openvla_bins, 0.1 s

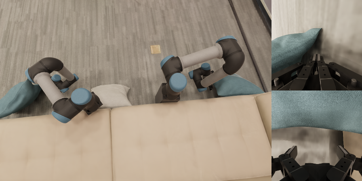R 760 -41 1488, 43 63 65, 10 68 -73, 85. L -989 -21 1578, -72 36 59, 65 8 75, 1. Camera 1534, 0 -30 -95

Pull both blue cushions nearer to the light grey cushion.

130 129 127 124 129 128 255 124 125 129 128 129 130 0
